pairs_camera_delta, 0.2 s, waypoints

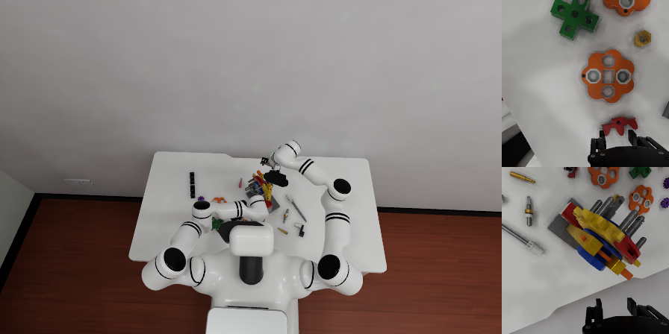R 79 -8 1326, -15 14 98, -94 -34 -10, 42. L 33 309 1375, 2 50 86, 51 -75 42, 41. Camera 1373, -2 -50 -87

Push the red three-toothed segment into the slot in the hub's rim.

R: position x=+0 y=+0 z=+0 grip=+1 | L: position x=+0 y=+5 z=+5 rotation rx=+0.0 ry=+0.1 rz=+0.2 grip=-1
